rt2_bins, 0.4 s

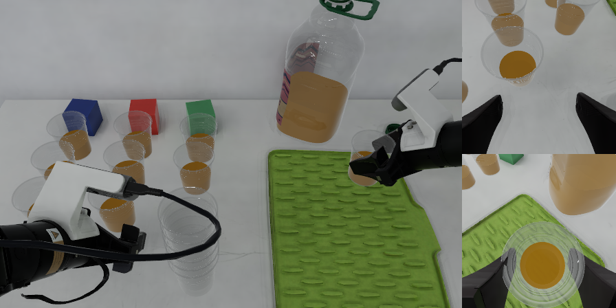R 446 -197 84, 52 50 -69, 70 -71 1, 58. L 316 184 61, 61 -22 -76, -28 -96 6, 81. Camera 27 19 511, 70 0 -71, 0 -100 0

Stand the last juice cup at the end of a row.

0 101 213 133 130 127 198 98 106 108 129 108 89 53 19
